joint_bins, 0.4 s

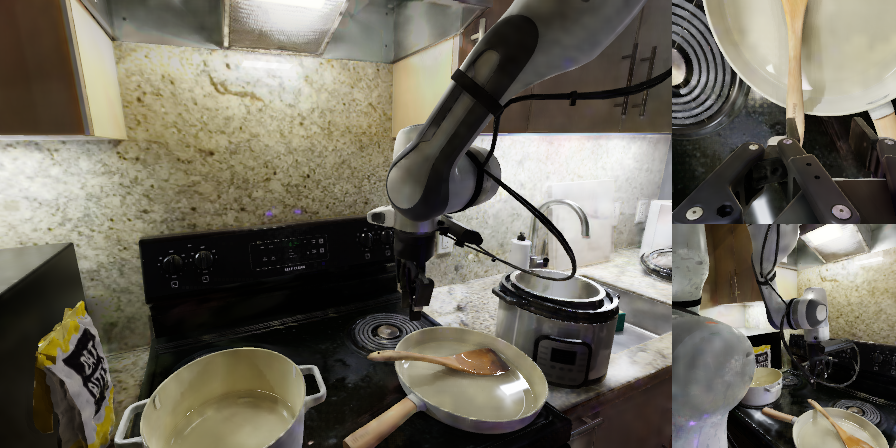R joints 3 -2 1 -148 -3 149 -64, 455 30 173, 4 -3 -100, -95 32 -5, 44. Camera -10 425 490, 87 -44 -23, -45 -89 -2

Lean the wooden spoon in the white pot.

123 131 122 134 131 124 117 125
